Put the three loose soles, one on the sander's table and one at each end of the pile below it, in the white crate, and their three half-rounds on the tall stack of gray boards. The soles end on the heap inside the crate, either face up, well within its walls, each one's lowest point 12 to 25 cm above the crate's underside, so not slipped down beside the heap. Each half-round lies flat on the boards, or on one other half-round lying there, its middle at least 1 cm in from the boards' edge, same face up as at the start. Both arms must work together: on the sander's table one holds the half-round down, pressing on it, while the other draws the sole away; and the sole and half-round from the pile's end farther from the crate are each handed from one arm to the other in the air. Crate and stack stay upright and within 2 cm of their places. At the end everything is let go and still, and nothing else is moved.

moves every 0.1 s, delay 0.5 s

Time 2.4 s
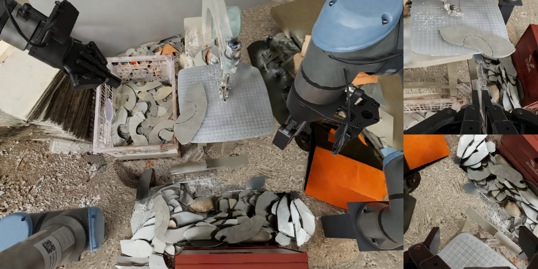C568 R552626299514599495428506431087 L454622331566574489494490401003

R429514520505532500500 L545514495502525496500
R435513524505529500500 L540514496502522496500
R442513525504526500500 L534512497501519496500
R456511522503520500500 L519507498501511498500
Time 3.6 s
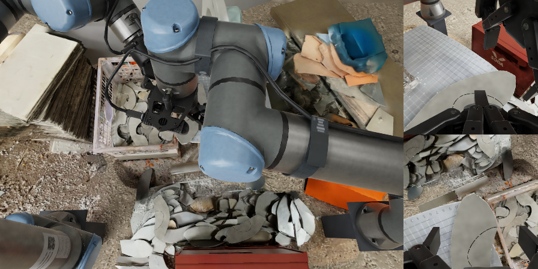C568 R491636311500600500404500527087 L490632327553567449431500428000

R501525499 L509522495502498503500
R502530498 L511529493503498504500
R501524498 L510527493503498503500
R501519498500499501495 L506520495
R500516499500499501495 L503513497
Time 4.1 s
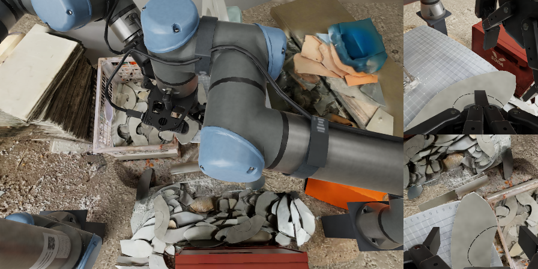C568 R491636311500600500404500527087 L490632327553568449431500428000

R500509499500499500460 L500508499
R500503500500500500460 L500508499
R500500500500500500460 L500506499
R500500500500500500460 L500503500
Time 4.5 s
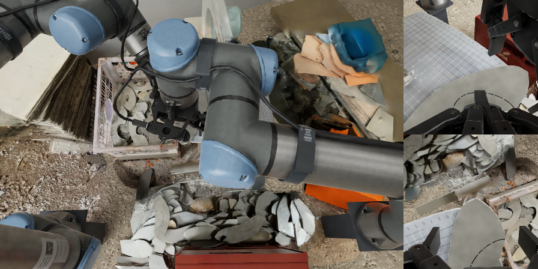C568 R491646311500600500404500527087 L494642325552571453433500426000

R500500500500500500460
R501500500500500500460
R500500500500500500460
L499501500
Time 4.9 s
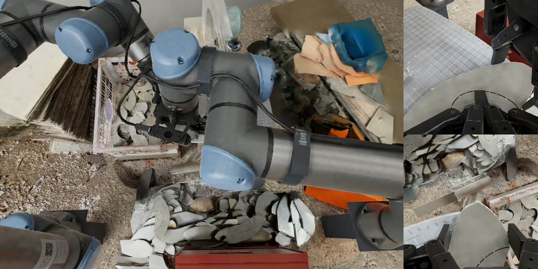C568 R491650311500600500404500527065 L494645325552571453433500426000

hold
hold
hold
hold
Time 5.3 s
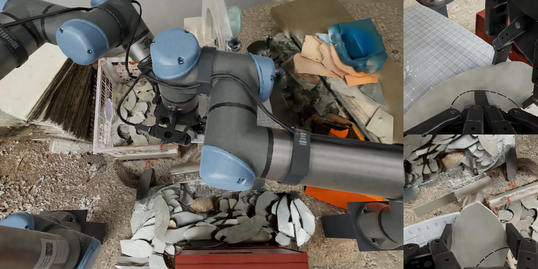C568 R491650311500600500404500527062 L494645325552571453433500426000

L499501500
L498501500
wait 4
R505498500
R510496500
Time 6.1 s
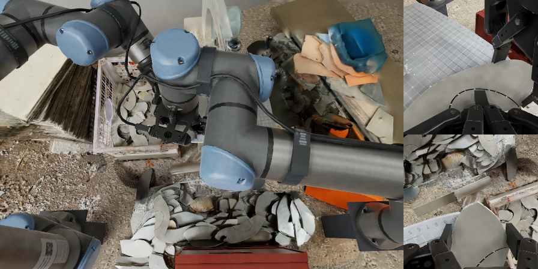C568 R491650311500600500404500527062 L494646325552571453433500426000

R513489496
R511484493500502501490
R506478480500505500490
R501477470500507500490
R497476461500509500490
R497477460500510501490
R497482462500509500490
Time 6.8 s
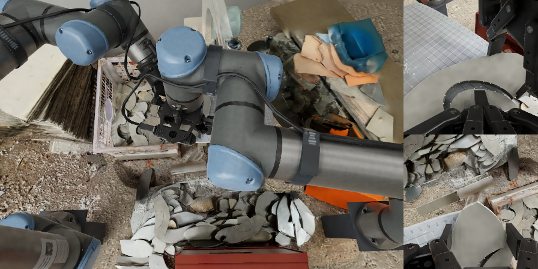C568 R494648310500600500404500527062 L494646325552571453433500426000

R498487467500508500490
R499494481500505500490
R500498492
hold
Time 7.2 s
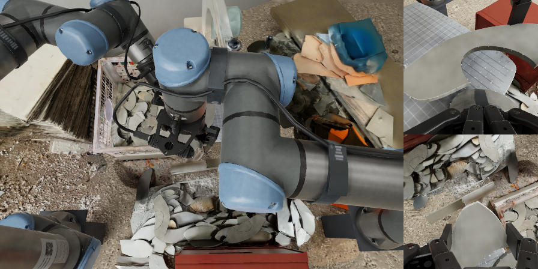C568 R495640299500600500407500536062 L494646325552571453433500426000

hold
hold
R500499499500493501490 L497489503
R499499499501486501490 L494477505
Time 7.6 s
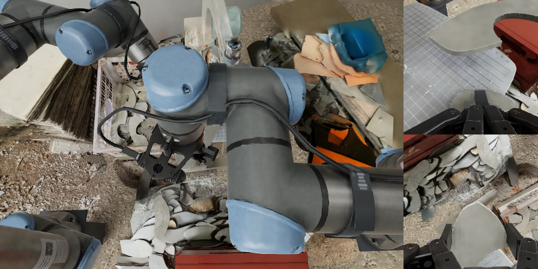C568 R494636289500600500410500544062 L494646325552571453433500426000

R498500498502476502490 L488466506501499501500
R498500498503471502490 L484464504501498502500
R498500498503467503490 L477468498502492506514
R498500498503466502490 L472473492503488510513
R498501498503465502490 L469478486504485512523
R497501498503465502490 L468479486504485512512
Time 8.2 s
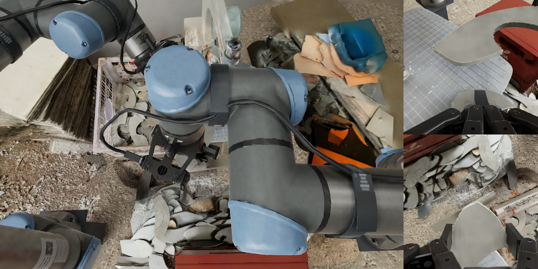C568 R494636289499600501406499533062 L492641326552571453433500426000

R497500498503465503490 L469480484504484512522
R497500497503465503490 L469481483504483512513
R498500497503465502490 L472484480504483512523
R498501498503465502490 L474487477504483513512
